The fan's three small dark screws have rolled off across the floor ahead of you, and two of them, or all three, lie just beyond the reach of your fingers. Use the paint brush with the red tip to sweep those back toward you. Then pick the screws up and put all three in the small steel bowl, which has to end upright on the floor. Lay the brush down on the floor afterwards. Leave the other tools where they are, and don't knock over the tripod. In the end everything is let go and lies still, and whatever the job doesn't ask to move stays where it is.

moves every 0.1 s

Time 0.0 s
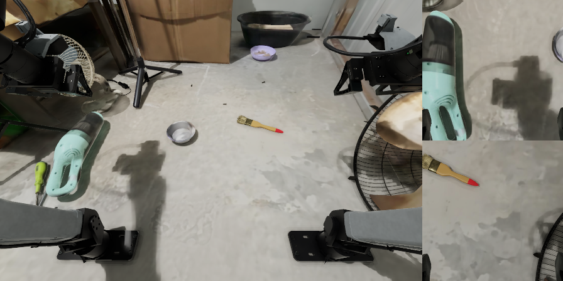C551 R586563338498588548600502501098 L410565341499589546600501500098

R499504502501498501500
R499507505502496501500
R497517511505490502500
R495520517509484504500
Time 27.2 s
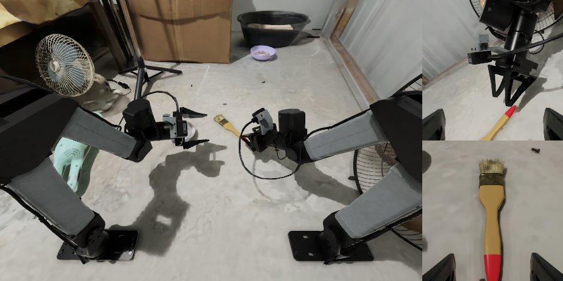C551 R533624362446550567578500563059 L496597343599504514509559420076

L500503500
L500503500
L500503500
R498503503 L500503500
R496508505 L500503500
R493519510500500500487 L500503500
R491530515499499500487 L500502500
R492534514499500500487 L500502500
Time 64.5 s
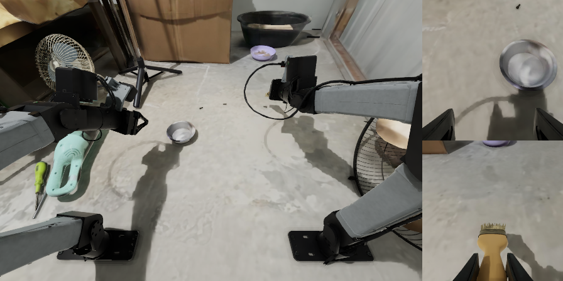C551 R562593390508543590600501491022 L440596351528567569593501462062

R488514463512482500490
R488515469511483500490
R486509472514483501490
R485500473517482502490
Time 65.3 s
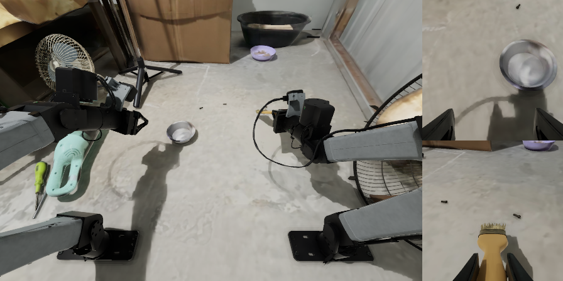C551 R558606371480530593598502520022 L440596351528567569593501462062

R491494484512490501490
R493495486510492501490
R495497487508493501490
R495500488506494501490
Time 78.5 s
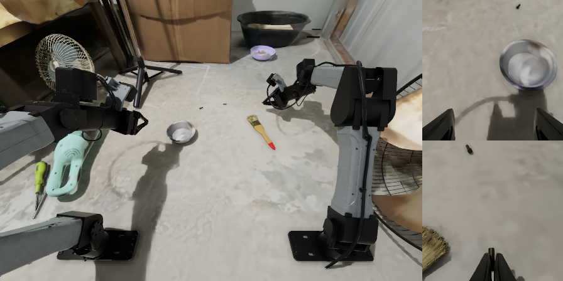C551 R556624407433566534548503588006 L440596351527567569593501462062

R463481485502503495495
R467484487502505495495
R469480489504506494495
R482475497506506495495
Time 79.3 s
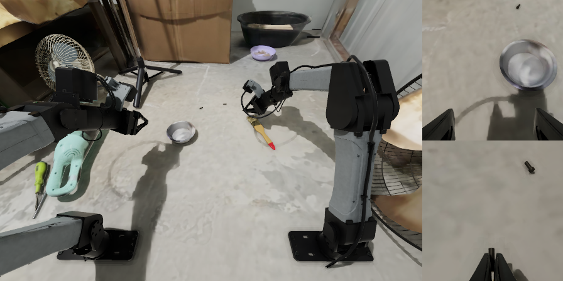C551 R533625395438572530548505587006 L440596351527567569593501462062

R476476494506505497495
R476475495506505497495
R472476491505506496495
R480476496506505497495
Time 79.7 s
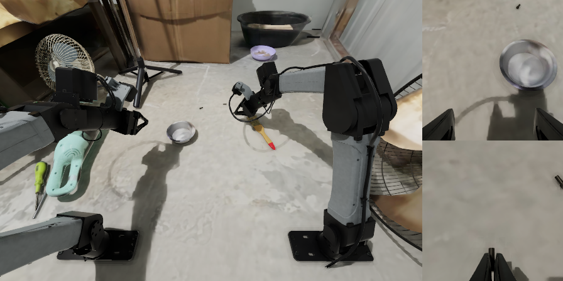C551 R522624390440575529548505587006 L440596351527567569593501462062

R477476494506505497495
R477477493506506497495
R472477491505506497495
R480476495506506498495
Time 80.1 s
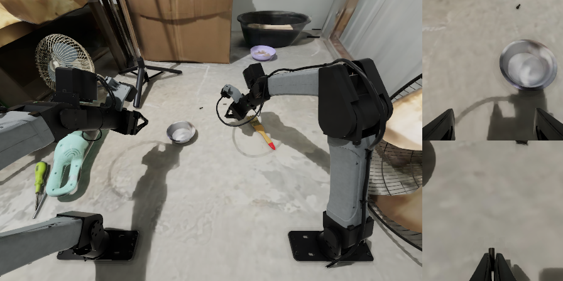C551 R512624385443577528549505587006 L440596351527567569593501462062

R476475495506505498495
R476475495506506498495
R471475493506506498495
R479474497506506499495
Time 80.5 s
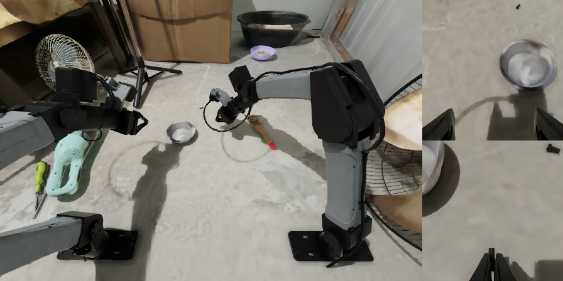C551 R502625379445579527549505587006 L440596351527567569593501462062

R475472496507506499495
R475470498507506499495
R469469497507507499495
R476470500507506500495
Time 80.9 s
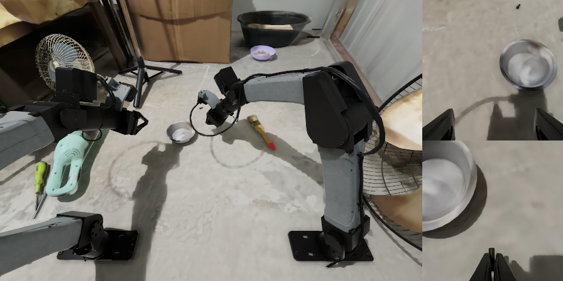C551 R492622375447580528549503587006 L440596351527567569593501462062

R475475497505506500495
R476482496503506499495
R472483496503506498495
R478487499503506498495
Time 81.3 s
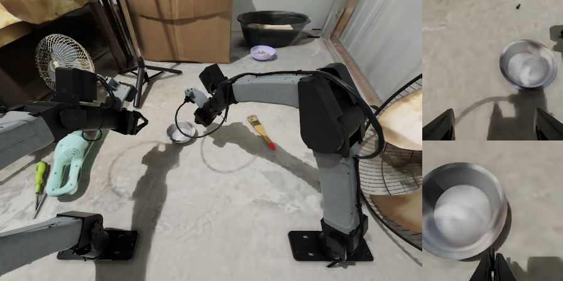C551 R482618371447580529550502587006 L440596351527567569593501462062

R480497498502505498495
R486502500501506497495
R486501503502506498495
R488498506503506498495
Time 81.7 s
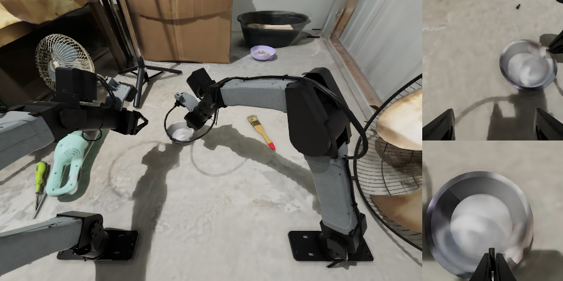C551 R476620368449581528551502586006 L440596351527567569593501462062

R488494504504505499495
R490493505504504500495
R493494506504504500495
R495495508504504500495
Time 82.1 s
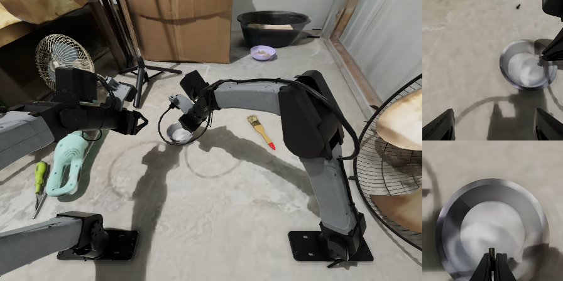C551 R472621367449582528551502586006 L440596351527567569593501462062

R495495509504504500495
R493495508504504500495
R493494508504504500495
R496493508504504500495
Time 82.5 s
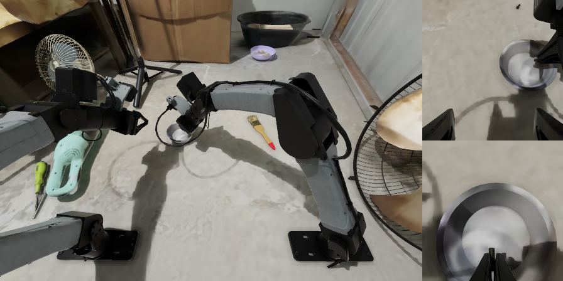C551 R469623367450582528551502586006 L440596351527567569593501462062

R499492508504504500495
R501491509504504500495
R502491509504503500495
R501491509504503500495
R501491509504503500495
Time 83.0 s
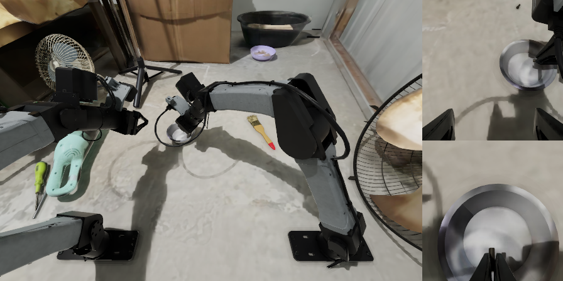C551 R469623367450582528552502585006 L440596351527567569593501462062

R501491509504503500495
R501492508504503500495
R502492508504503500495
R502492508504503500495
R502492508504503500495
R502492508504503500495
R502492508504503500495
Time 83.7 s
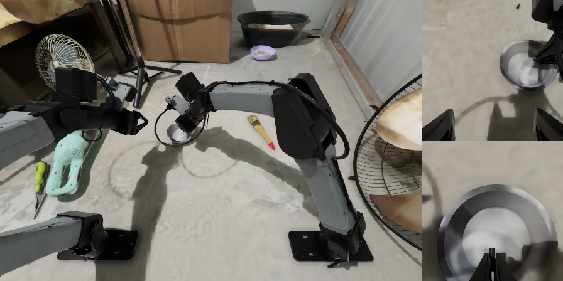C551 R469622367451582529552501585006 L440596351527567569593501462062

R501492508504503500495
R500492506503502501495
R499492505502502501495
R498492504
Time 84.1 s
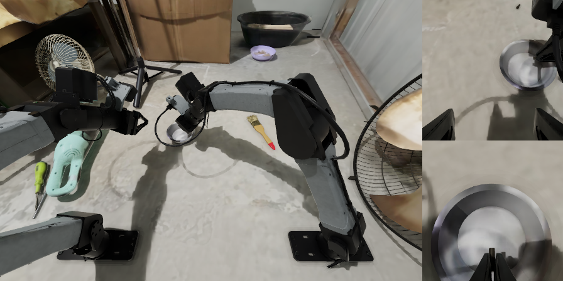C551 R470622368452582531554500584006 L440596351527567569593501462062

R498492504
R499494503
R499496502
R499496501
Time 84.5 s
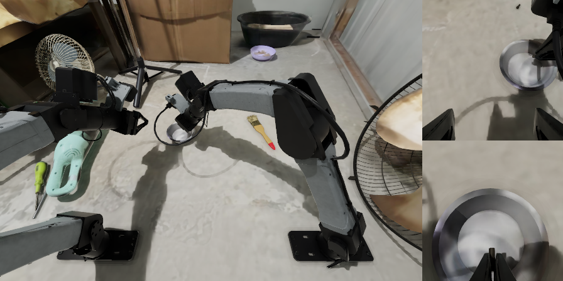C551 R469621368451581532554500584006 L440596351527567569593501462062

R500497501
R500497501
R500497501
R500497501
R499500501
R498503502
R496510503
R494518504
R492524505
R491527505
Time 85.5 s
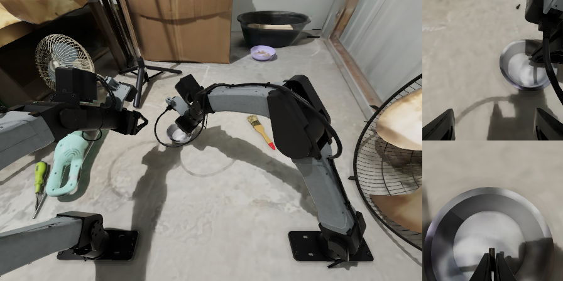C551 R469626369452582531554500584006 L440596351527567569593501462062

R491522504
R492515504
R493508503502499502495
R495503502502499502495
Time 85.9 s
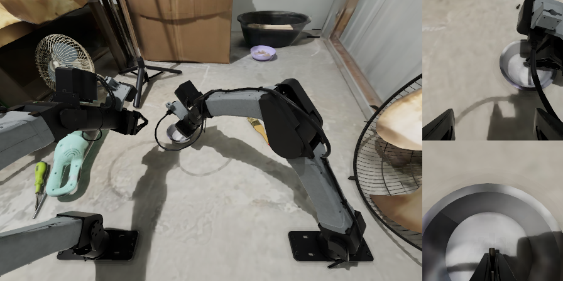C551 R467630370452582531554500584006 L440596351527567569593501462062

R496502501502499502520
R497503501501499501520
R498504500501499501516
R498505499
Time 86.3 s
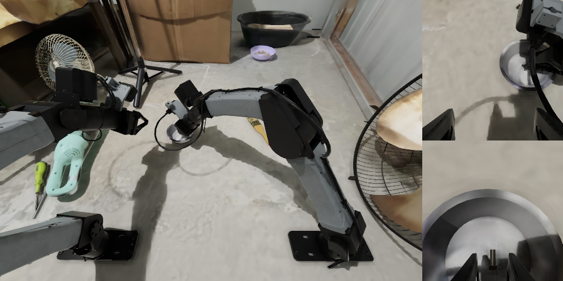C551 R467630371451581532554499584025 L440596351527567569593501462062

R499505500
R499505499
R499498499501500501500
R498491500502500502500
R498473501504499506500
R497455503507499509500
R507448512508498512500
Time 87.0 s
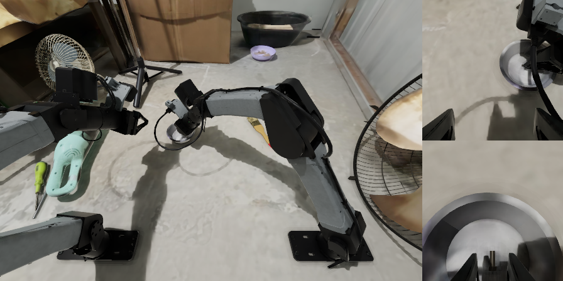C551 R467627371449580534554499584025 L440596351527567569593501462062

R516444520509497514500
R526457527508496513500
R534474531507496510500
R535488528506494507500
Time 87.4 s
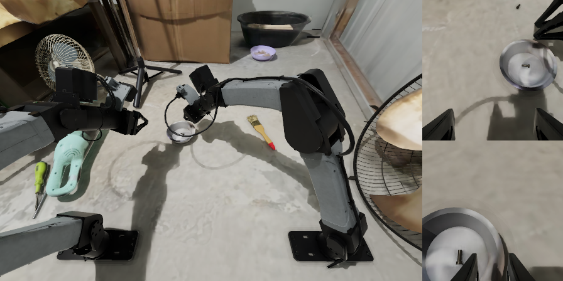C551 R475618380443573538556501583025 L440596351527567569593501462062

R521492514505493505500
R517489512505491505505
R520489516506491506505
R525491519506490506500
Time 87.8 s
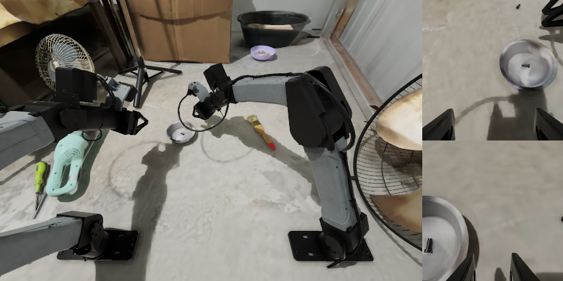C551 R483619386439570537553501585029 L440596351527567569593501462062

R522493517505492505500
R525497518504493505500
R524501517504492505500
R526504519504491505500
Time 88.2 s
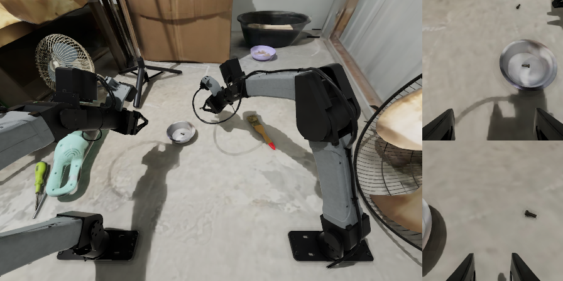C551 R493618393436567538551500586029 L440596351527567569593501462062

R518506514503491504500
R522506518503492504500
R522504519504492504500
R527504522504491504500
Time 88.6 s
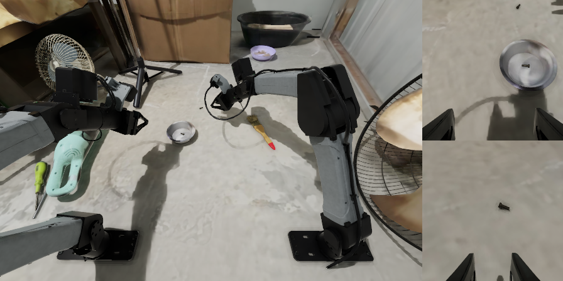C551 R501619401433564538549499587029 L440596351527567569593501462062

R520505515502492503500
R524507514501492503505
R525509513500491503505
R528509516501491504500
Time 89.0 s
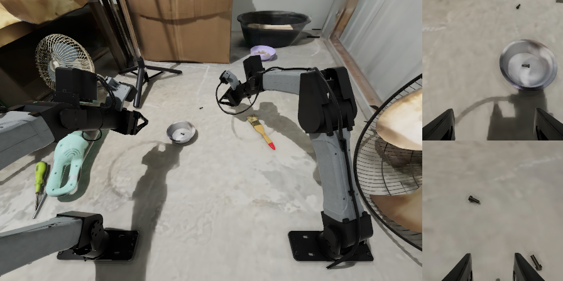C551 R510620409431561538546497589033 L440596351527567569593501462062

R521510510500492504500
R520513509499493503500
R515514507499492503500
R512513509500492503500
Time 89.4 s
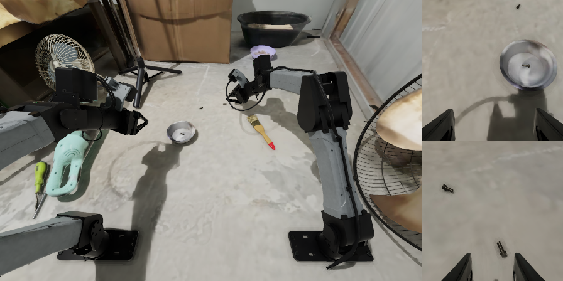C551 R518622416429560538545497589033 L440596351527567569593501462062

R508513503499492503500
R503515500498493503500
R500515499498495503500
R497515498498495503500
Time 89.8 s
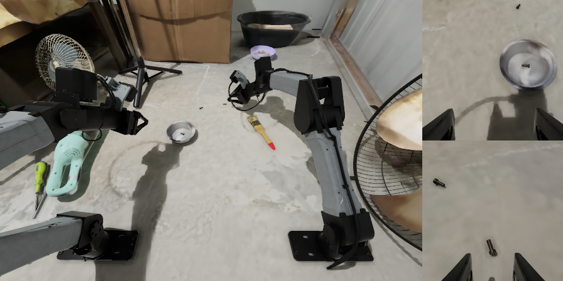C551 R520625419427559536542497591033 L440596351527567569593501462062

R496515498498496502500
R495512499499496502500
R495511498499496502500
R494511497499496502500
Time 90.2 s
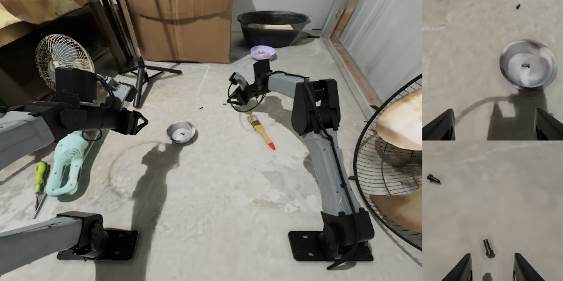C551 R519628420427559535542497591033 L440596351527567569593501462062

R494512497499496502500
R495510496499496502500
R495508496499496502500
R495504496499496502500
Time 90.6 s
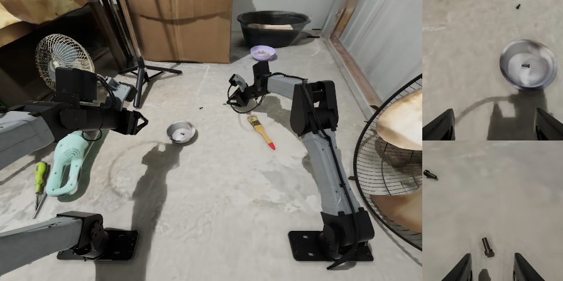C551 R519630420427559535542498591033 L440596351527567569593501462062

R496503496500496502500
R496504495499496502500
R496506493498496502500
R496506493499496502500
R496506493499496502500
R496506493499496502500
R496506493499496502500
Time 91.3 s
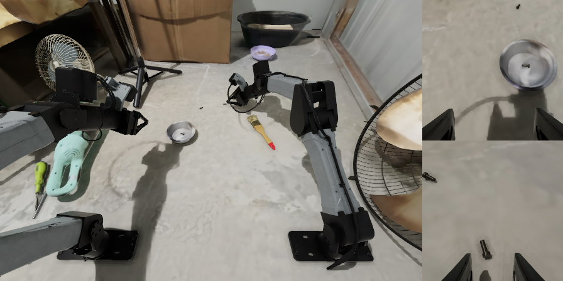C551 R519629421427559535542497591033 L440596351527567569593501462062

R496506493499496502500
R496506494498497502500
R497506495
R498504497
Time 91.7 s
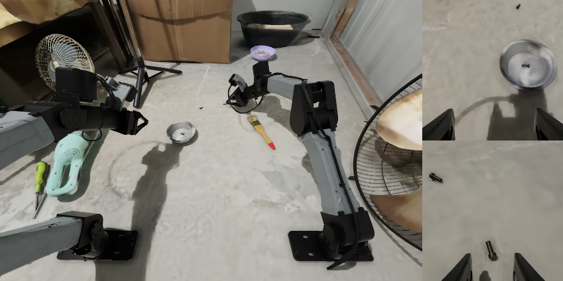C551 R518629419425558533540499592033 L440596351527567569593501462062

R499505498
R499505498
R499505498
R500505499
R499505499
R500505499
R500505499
R500505499
R500505499
R500504499
R500504499
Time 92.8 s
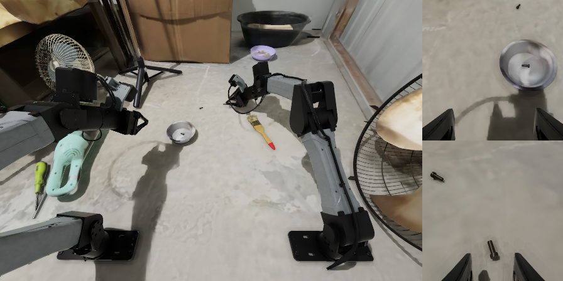C551 R518630419425558533539499592033 L440596351527567569593501462062

R500503499
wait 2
R499503500
R498505500
R496511502
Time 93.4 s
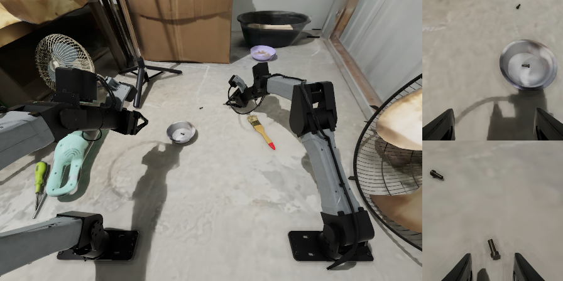C551 R518631419425558532539500592033 L440596351527567569593501462062

R495515503
R493517505
R492514506
R493510506
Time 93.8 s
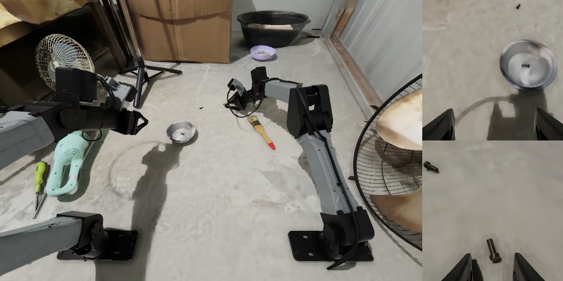C551 R517635420424557532538499592033 L440596351527567569593501462062

R494513504
R496513502
R498513501498502498500
R499513500498502497466
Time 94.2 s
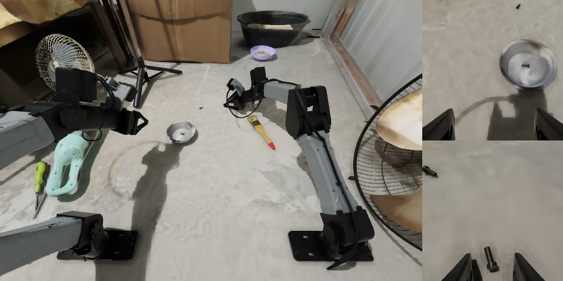C551 R516635421423555532537498593025 L440596351527567569593501462062

R499513500497502497466
R500513500497503497485
R502513500497503497494
R502513500497503497494
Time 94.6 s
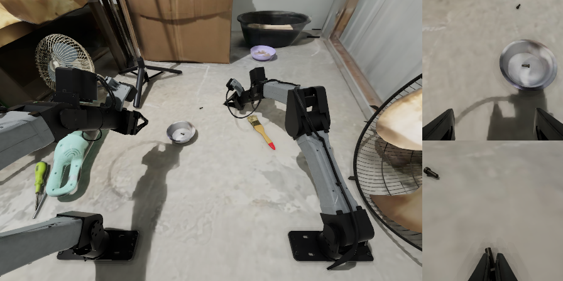C551 R515635421423555532537498593007 L440596351527567569593501462062

R502513500497503497494
R503506499497503497494
R504499499497503497494
R507482496497503497494
R509464494497503496493
R503453485496504495493
R497441479497505494493
R485442475500506494494
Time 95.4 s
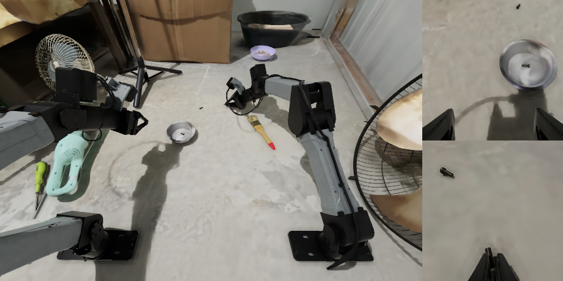C551 R515630415425560529538503593007 L440596351527567569593501462062

R474448472501506493493
R470462472500506493494
R471472475500507493494
R475477477500509493494
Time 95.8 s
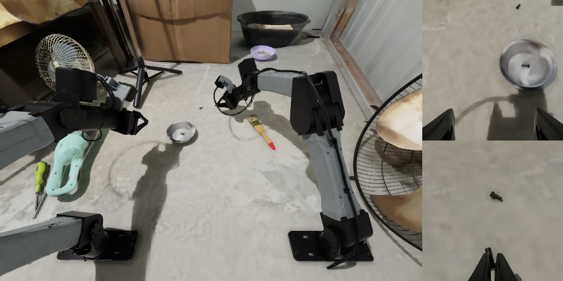C551 R504625403429566526538504593007 L440596351527567569593501462062

R478475478501511493494
R487470490504510496494
R485466491505509496494
R483465489505509496494
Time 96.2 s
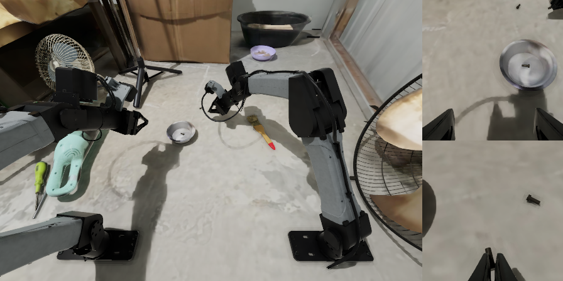C551 R496624395435571526541504591007 L440596351527567569593501462062

R479468482503510495494
R484469487503509496494
R481469485503508496494
R482471483502509496494
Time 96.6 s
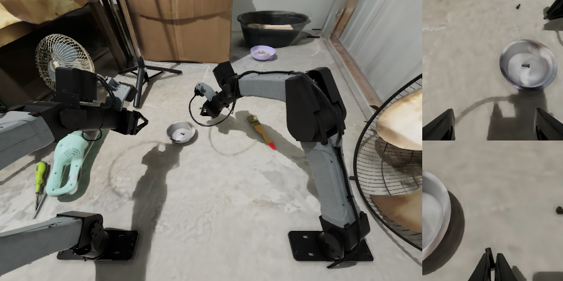C551 R488623387439574527543503590007 L440596351527567569593501462062

R481472478501510494494
R489472484502510496494
R485473482502509496494
R484475481501510496494
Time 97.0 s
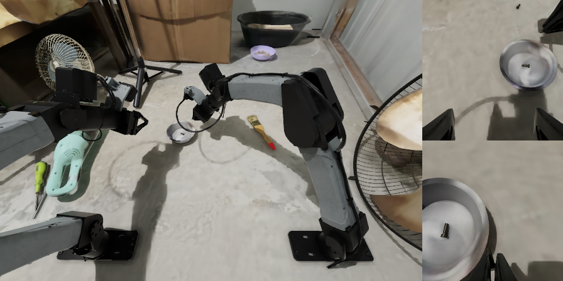C551 R480622379443578527546502589007 L440596351527567569593501462062

R482476480501510495494
R488475487502509496494
R487475491503508498494
R489476498504508499494
